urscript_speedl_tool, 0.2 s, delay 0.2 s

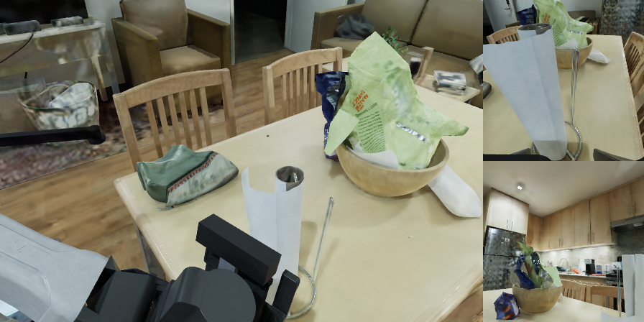R 32 436 298, 57 26 78, 80 4 -60, 74. Camera 603, 0 59 81, 100 0 0

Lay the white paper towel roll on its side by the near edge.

speedl(in_tool([-0.022, 0.058, 0.039, 0.11, 0.20, -0.04]), a=5)
rq_move(0)
